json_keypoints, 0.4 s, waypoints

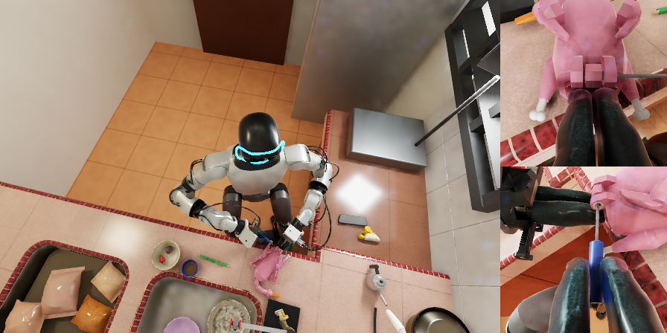R 217 -1 162, 34 76 -55, 67 -61 -43, 7. L 263 64 133, 61 -64 -47, -72 -69 1, 0. Camera 371 -66 1127, -43 5 -90, 12 99 0
{"right": {"points": [175.9, -92.4, 227.9, 207.8, 7.3, 167.6, 225.9, -9.3, 155.9]}, "left": {"points": [190.3, 141.0, 189.4, 256.0, 57.3, 133.1, 270.5, 71.1, 133.0]}}

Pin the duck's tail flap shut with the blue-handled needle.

{"right": {"points": [178.0, -90.5, 228.2, 212.2, 7.0, 166.3, 225.5, -5.2, 157.7]}, "left": {"points": [190.1, 141.1, 189.2, 255.8, 57.3, 132.9, 270.3, 71.1, 132.7]}}
